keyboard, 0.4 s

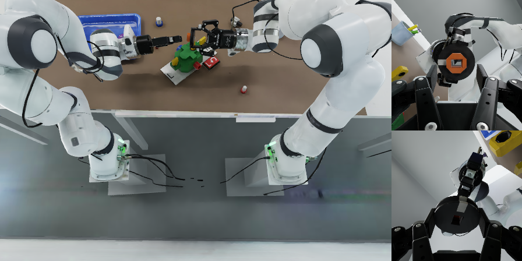R -5 793 644, -98 -16 -8, -8 79 -60, 65. L -57 799 643, 98 -16 9, -8 -79 -61, 56. Camera 1001, 1 95 31, 100 -1 0

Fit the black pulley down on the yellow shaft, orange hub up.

R> x39 L> d13 r2 w1 x1
